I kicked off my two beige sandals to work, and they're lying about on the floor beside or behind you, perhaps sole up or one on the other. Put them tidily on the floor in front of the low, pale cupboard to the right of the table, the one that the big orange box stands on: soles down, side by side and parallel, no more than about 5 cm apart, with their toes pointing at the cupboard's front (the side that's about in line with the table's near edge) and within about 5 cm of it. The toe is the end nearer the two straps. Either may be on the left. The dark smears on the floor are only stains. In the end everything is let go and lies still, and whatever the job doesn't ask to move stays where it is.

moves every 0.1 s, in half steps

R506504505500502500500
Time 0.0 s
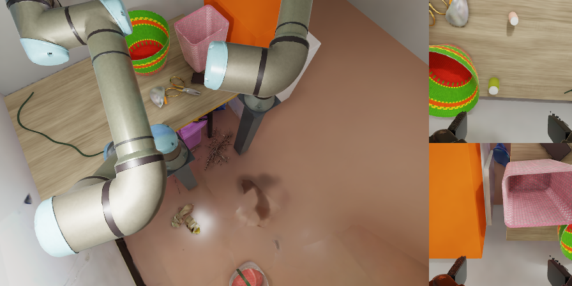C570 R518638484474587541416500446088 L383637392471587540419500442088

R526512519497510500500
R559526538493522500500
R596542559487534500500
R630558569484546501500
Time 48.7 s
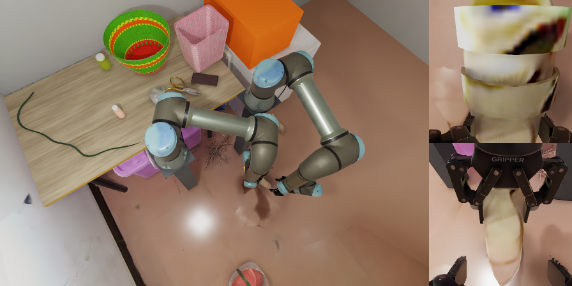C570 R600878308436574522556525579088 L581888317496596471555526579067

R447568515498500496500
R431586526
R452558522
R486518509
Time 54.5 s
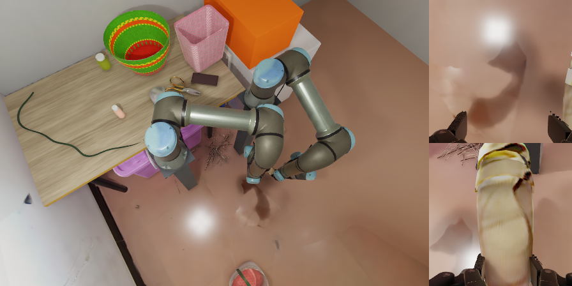C570 R616907339451585520566521572049 L581873322496596471555526579088

R627612768499522472490
R571568680502516484490
R549560686505516486490
R532556705510516487490
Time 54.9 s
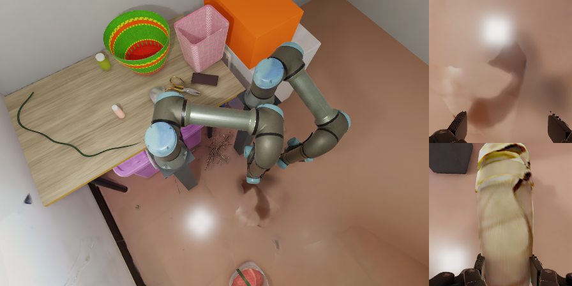C570 R631921376464590526576512564050 L581873322496596471555526579088

R526568771515520483490
R496548731517518490490
R481532677514514495490
R481518610510508497490
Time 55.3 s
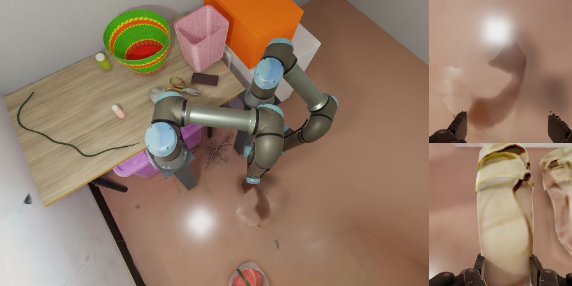C570 R631929413473589536582502557050 L581873322496596471555526579088

R489508549
R496502512
hold
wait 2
R499512502
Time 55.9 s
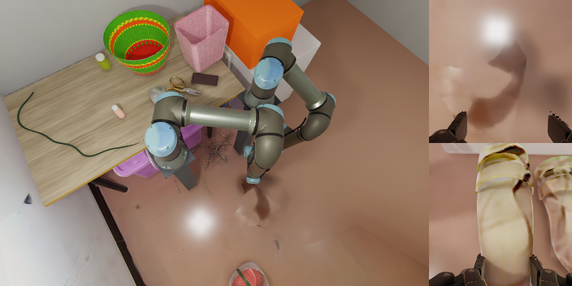C570 R630930419474589538583500556050 L581873322496596471555526579088

R498524503
R498522503
R496520505
R495522506
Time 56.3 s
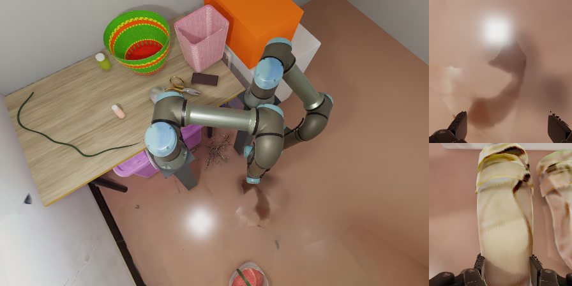C570 R630934420474589538583500556050 L581873322496596471555526579088

R494530511
R492530514
R493524512
R493520510
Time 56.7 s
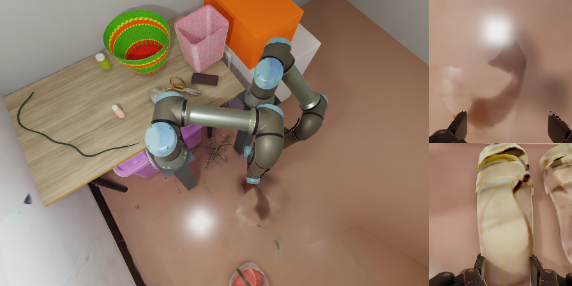C570 R629939422474589538583500556050 L581873322496596471555526579088

R495514506
R494512508
R495508506
R496506505
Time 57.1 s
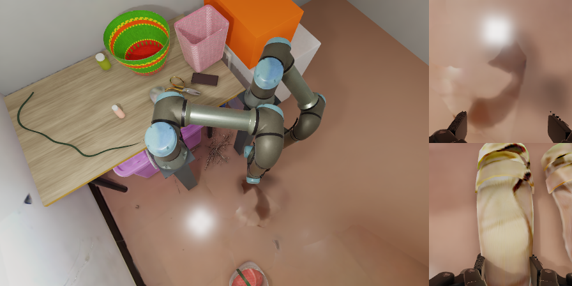C570 R628941422474589538583500556050 L581873322496596471555526579088

R498504503500498500539
R498502503500498500539
R496500502500498500539
R497500500502500501530
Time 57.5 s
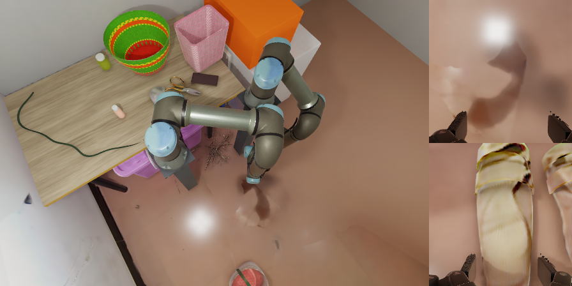C570 R628941423474589538582500557076 L581873322496596471555526579088

R497500500502500501518
R500500500500500500505
hold
hold
